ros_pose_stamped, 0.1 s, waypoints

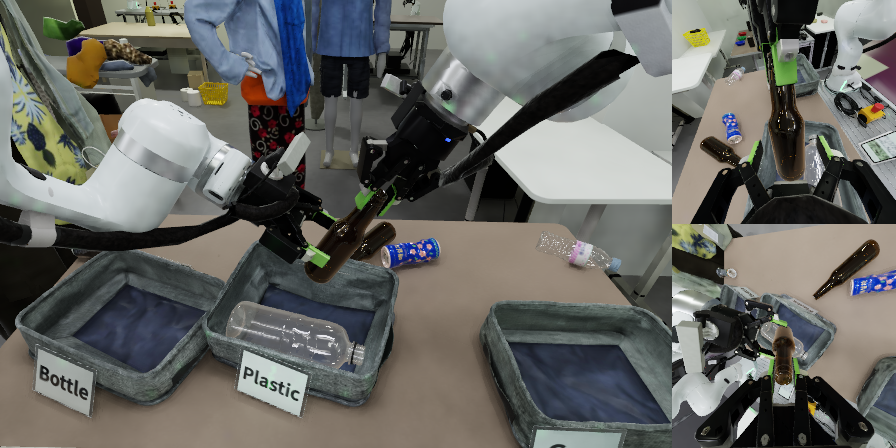R 430 -52 287, 9 49 -87, 23 -86 -46, 31. L 437 2 203, -16 -85 -50, -98 18 1, 87. Camera -46 7 580, 82 -1 -57, 0 -100 2
right_pose: {position: {x: 0.4297, y: -0.0516, z: 0.2865}, orientation: {x: -0.962, y: -0.102, z: -0.070, w: 0.245}}
right_gripper: {position: 0.0306}
left_pose: {position: {x: 0.4371, y: 0.0022, z: 0.2027}, orientation: {x: 0.555, y: -0.665, z: 0.318, w: 0.386}}
left_gripper: {position: 0.0873}

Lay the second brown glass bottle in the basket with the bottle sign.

right_pose: {position: {x: 0.4295, y: -0.0516, z: 0.2866}, orientation: {x: -0.963, y: -0.101, z: -0.067, w: 0.239}}
right_gripper: {position: 0.0003}
left_pose: {position: {x: 0.4373, y: -0.0049, z: 0.2009}, orientation: {x: 0.557, y: -0.668, z: 0.313, w: 0.382}}
left_gripper: {position: 0.0476}
